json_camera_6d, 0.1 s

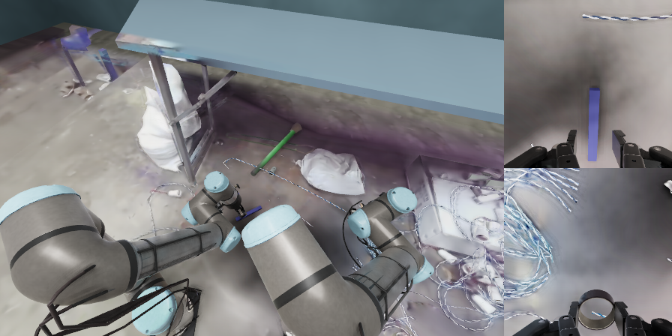R 456 219 893, 5 41 91, -96 -22 15, 43. L -50 192 974, 24 47 85, -50 -68 53, 42. Camera 979, 2 -62 -78
{"right": {"position": [0.456, 0.219, 0.893], "rotation": [-0.265, 0.884, -0.385, -0.963, -0.223, 0.153], "gripper": 0.043}, "left": {"position": [-0.050, 0.192, 0.974], "rotation": [-0.830, 0.553, -0.070, -0.501, -0.685, 0.529], "gripper": 0.042}}

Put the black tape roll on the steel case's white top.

{"right": {"position": [0.567, 0.201, 0.880], "rotation": [-0.338, 0.865, -0.371, -0.939, -0.281, 0.199], "gripper": 0.003}, "left": {"position": [-0.048, 0.192, 0.975], "rotation": [-0.832, 0.551, -0.070, -0.498, -0.685, 0.531], "gripper": 0.042}}
